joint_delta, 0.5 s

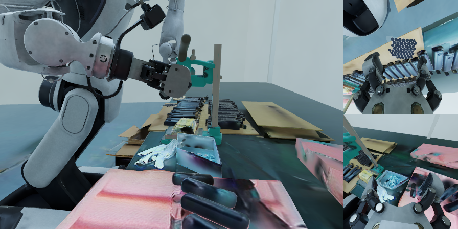R joints -120 -60 131 -105 -47 -48 16, 352 -441 216, 88 38 -28, 39 -92 -1, 120. L joints -27 -67 90 -118 136 -11 -5, 232 313 48, 0 0 -100, 41 91 0, 92. Camera 390 -927 268, -12 96 -25, 99 12 0

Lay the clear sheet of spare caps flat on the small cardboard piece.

L510508512510511509492501
